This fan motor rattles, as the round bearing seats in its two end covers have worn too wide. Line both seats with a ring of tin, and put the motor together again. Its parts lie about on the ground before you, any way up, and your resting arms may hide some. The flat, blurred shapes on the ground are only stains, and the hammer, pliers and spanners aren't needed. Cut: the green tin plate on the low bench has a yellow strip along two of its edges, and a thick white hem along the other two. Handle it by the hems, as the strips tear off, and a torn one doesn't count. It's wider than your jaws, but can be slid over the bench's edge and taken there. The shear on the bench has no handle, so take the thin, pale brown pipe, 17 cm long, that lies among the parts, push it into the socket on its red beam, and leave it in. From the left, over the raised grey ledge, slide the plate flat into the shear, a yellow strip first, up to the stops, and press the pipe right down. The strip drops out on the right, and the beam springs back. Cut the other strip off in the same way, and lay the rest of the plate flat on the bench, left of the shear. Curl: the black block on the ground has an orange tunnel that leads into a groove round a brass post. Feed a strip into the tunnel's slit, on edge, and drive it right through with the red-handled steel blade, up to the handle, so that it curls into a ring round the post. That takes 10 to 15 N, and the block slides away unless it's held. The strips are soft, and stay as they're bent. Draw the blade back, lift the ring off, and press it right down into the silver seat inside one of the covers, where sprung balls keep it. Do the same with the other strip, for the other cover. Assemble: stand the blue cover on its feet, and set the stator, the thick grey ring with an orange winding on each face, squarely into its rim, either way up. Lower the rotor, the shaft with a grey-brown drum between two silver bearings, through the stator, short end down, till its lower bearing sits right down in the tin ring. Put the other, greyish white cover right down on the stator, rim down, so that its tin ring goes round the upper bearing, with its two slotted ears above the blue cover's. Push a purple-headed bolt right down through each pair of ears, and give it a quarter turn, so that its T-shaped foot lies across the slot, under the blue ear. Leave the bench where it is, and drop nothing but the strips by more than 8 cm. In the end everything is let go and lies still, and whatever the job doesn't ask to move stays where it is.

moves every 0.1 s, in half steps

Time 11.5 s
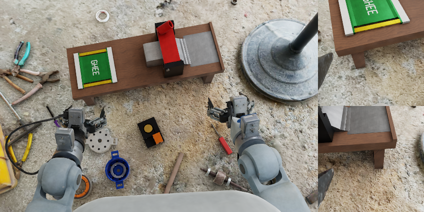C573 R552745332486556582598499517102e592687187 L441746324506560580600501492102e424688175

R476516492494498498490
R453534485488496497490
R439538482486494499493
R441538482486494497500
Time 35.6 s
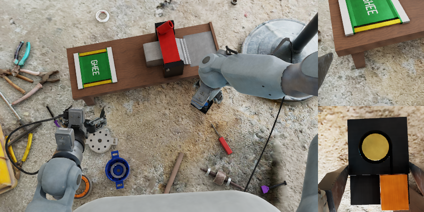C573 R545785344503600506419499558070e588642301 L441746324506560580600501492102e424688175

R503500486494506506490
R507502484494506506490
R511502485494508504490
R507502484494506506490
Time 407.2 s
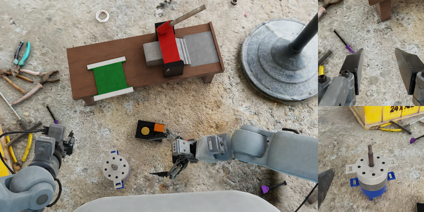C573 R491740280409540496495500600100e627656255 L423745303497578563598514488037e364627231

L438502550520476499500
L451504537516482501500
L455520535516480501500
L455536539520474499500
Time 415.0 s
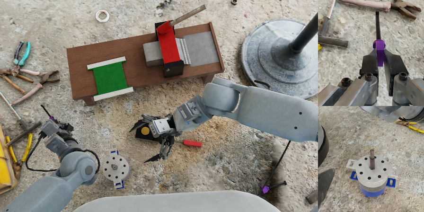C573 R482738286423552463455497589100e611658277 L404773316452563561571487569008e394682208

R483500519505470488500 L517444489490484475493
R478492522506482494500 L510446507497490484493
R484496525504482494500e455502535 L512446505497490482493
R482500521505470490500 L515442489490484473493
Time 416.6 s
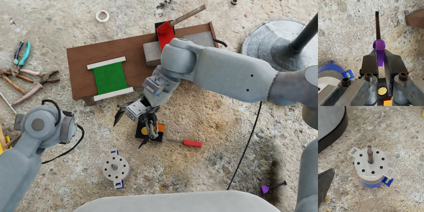C573 R475736294447562442426500567100e587655296 L432744303494597522515479597008e390680211

L538500481493492483493
L558502470490484475493e486488505
L535498483493488483493e477478510
L536500481493492485493
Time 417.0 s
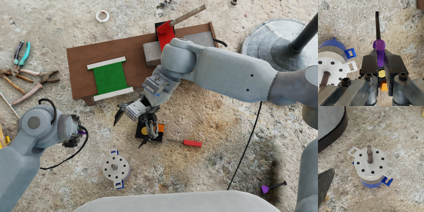C573 R475736294447562442426500567100e587655296 L441744298506598516504483599008e388678212

L556502470490486475493
Re497490508 L540500479493490483493e492492495
Re497488508 L529498486495490486493e484484499
L540500479493490483493
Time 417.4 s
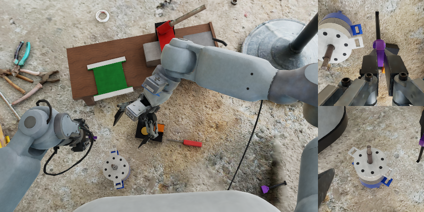C573 R475736294447562442426499567100e587653297 L450744294518598512494489599008e388677211

L540502475493488483493
L521498489497492490493
L517500493497494492493e488488501
L521500491497494490493e488488501
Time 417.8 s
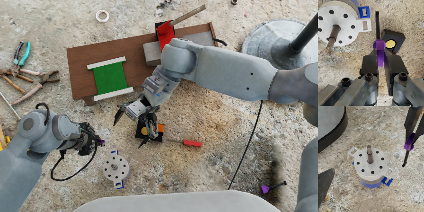C573 R475736294447562442426499567100e587653297 L455743291526596510487493599008e389678208

L517504487495496492493
L515504485494496494493
L511500493496494494493
L513500493498494494493
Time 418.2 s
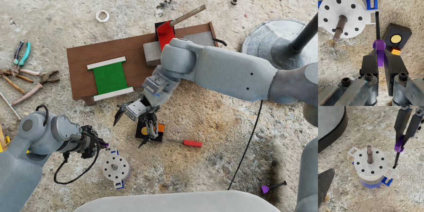C573 R475736294447562442426499567100e587653297 L459744289530595508484496599008e389678207

L512500495498496494493
L515498493496496494493
Re498490506 L508498499
Re498490506 L502500498
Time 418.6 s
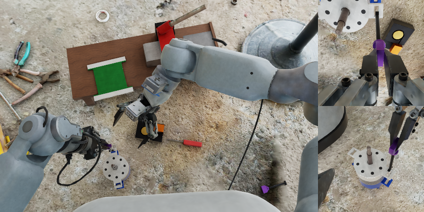C573 R474735294447562442426499567100e586652298 L461744288533594508482498598008e390679206

hold
hold
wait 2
L500506500
L500512500
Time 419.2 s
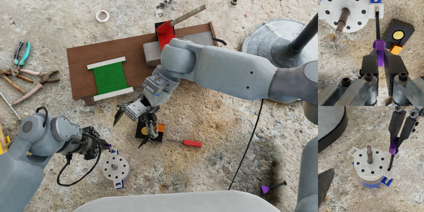C573 R475736294447562442426499567100e586652298 L461744288533594508482498598008e390679206

L502516500
L502518498
L502514496
L504508494
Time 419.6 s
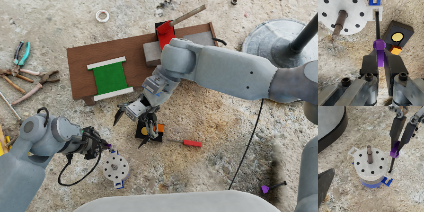C573 R475736294447562442426499567100e586652298 L460746289533594508481498598008e391680205

L504504496
L504504496
L502504496
L502504496
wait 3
L502504498
L504506498
L502510498
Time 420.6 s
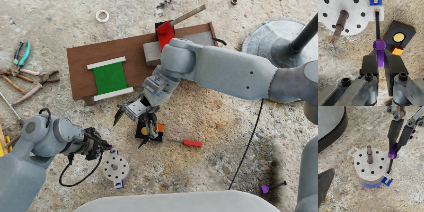C573 R475736294447562442426499567100e586652298 L461747288533594508482498598008e391680205

L502514498
L500510498
L500504498
hold
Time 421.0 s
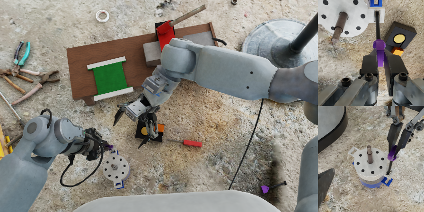C573 R475736294447562442426499567100e586652298 L461749288533594508482498598008e392681205

hold
L500520498
L500538500
L500546496
L500540496
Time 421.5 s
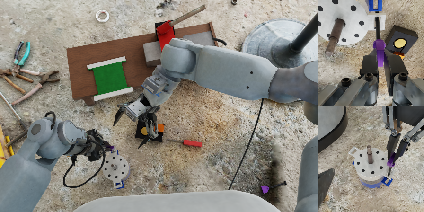C573 R475736294447562442426499567100e586652298 L461755288533594508482498598008e394682204

L500530496
L500524498e519512489
L500522498e519512489
L498518500
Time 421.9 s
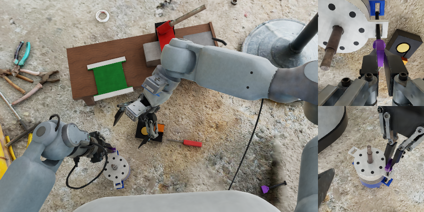C573 R475736294447562442426499567100e586652298 L462760288533594508482498598008e397684203

L494516500
L496514500
L498510500
L498510500
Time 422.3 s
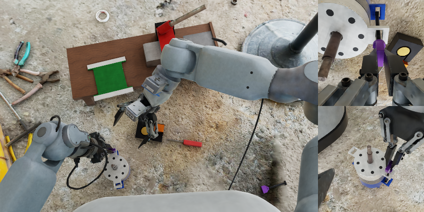C573 R475736294447562442426499567100e586652298 L461763288533594508482498598008e398685202

L498512500
L500510500
L500504498
hold
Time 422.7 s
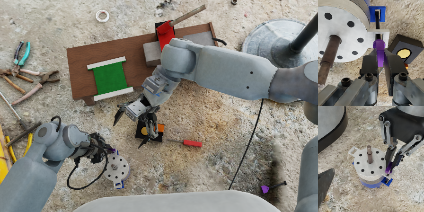C573 R475736294447562442426499567100e586652298 L461764288533594508482498598008e398685202

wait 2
L500504500
L500508500
L500512500
L502512498
L502508498
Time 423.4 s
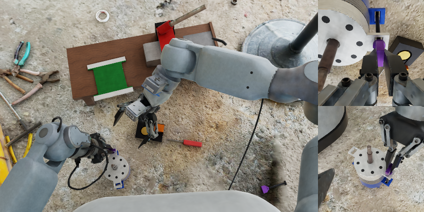C573 R475736294447562442426499567100e586652298 L461766288533594508482498598008e399685202

hold
hold
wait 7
R527512494504502494460 L500502500500512500493
R553524486509504489460 L500502498500524500493
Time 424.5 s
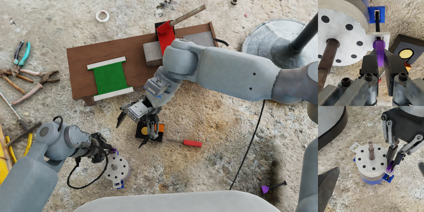C573 R478737294448565445427500568081e589651297 L462766288534594506488498599008e398685204

R566526479507506486460 L496502498500526500493
R564522477507506488460 L496502498500524500493
R564524479507506488470 L494502498498524502493
R564524479507504488483 L494502500498524502493
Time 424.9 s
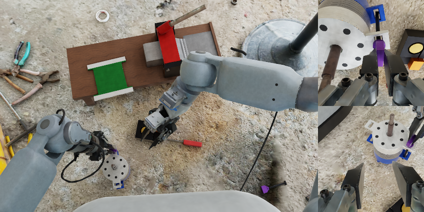C573 R492743290452573451430502572032e600648292 L462766288535594500507498600008e395684210

R564524479509504489495 L494502500500526502493e477484538
R564524479509506487500e549496465 L494502500500526502493e475482540
R562524476507506486500e545498465 L494502500500526502493
R558522474505506490500 L494502500498524502493
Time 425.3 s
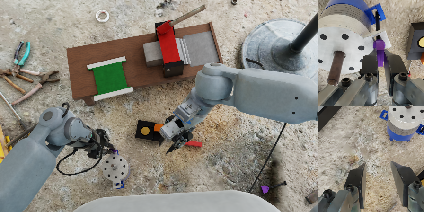C573 R505748287457580458434504575030e610646286 L462766288534594493526497597008e392682217

R562524478507506488500 L494502500498524502493
R566526477507506486500 L494502500500526502493e485486535
R562524474507506488500 L494502500500526502493e483482537
R564526477507506488500 L494502498500526502493
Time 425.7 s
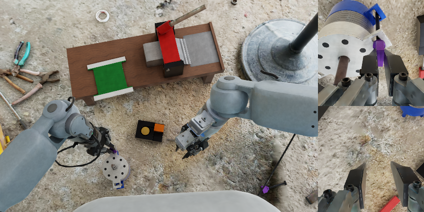C573 R519754284463586466438505578030e617643280 L461766288532594487544497590008e390680224

R564526477507506488500 L494502500500524500493
R562526476507506488500 L494502500500524502493
R564526475507506486500 L494502500498524502493e491484539
R562526474507506486500 L494502500498526502493e487480541
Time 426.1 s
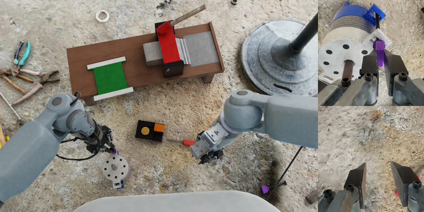C573 R533759281470592473442505582030e624641273 L461766288529594481560497580008e390679230

R562526476505506488500e529498458 L494502500500526502493
R564526477505506488500e529500456 L494502498500524502493
R564526479507508488500 L494502498500524502493
R562524476507508488500 L494502500500526502493e493482538
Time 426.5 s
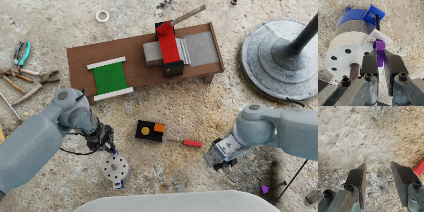C573 R546764278477595479447506585030e629640265 L461766288525594477574497568008e390678236

R564526475507506488500 L494502500500526502493e491476543
R562526476507506488500 L494502500500526502493
R564526475507508486500 L494502498500526502493
R564526475507508486500 L494502500498524502493
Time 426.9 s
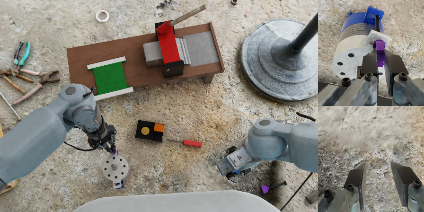C573 R560770274485598487452505588030e633638259 L461766288520594472585497552008e390675243

R564526475505506488500 L494502500498524502493e495476542
R564526477507506488500 L494502500500524502493e491468545
R568528479507508486500 L492502497500526502493
R566528475505506486500 L494502498500526502493
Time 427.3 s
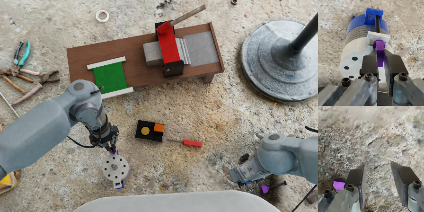C573 R573775271494600493456504590030e635636253 L460766288515594469593497535008e390671250

R566528477507506486500 L494502498500526502493e499478536
R568528477507508486500e510502467 L494502498500526502493e497470542
R568528475507508486500e510504469 L492502497500526502493
R568528479507508486500 L494502500500514502493
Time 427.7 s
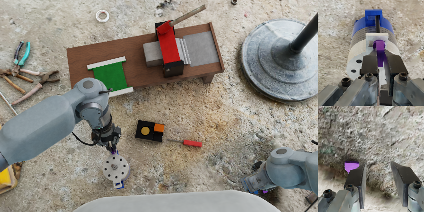C573 R586780267503600499461502592030e637636248 L460766288509594467598497519008e390668256

R568526479507506486500 L494502500e494476524
R564524479507506488500 L494502498e490468527
R541516481503504492500 L492502497
R535514485502504494500 L494502498
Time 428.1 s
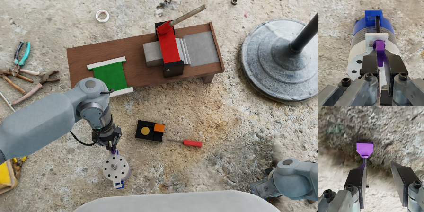C573 R596784264509599503464500593030e638636246 L460766288508594467598497518008e390664260

R533514490504504494500 L494502498e495476518
R535514487503504492500 L494502498e494472524
R527510490500502494500 L494502498
R521508491500502496500 L494502498
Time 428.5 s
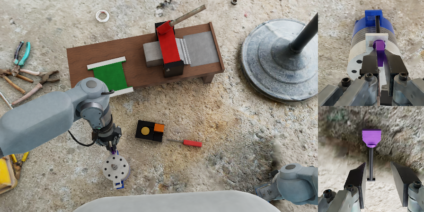C573 R602786263514599505466500594030e638637245 L460766288508594467598497518008e389660263

R517508493e501506486 L494502498
R517508491502502496500e501506484 L494502498e497480516
R517506493 L494502498e497476518
R514506495502502496500 L494502498
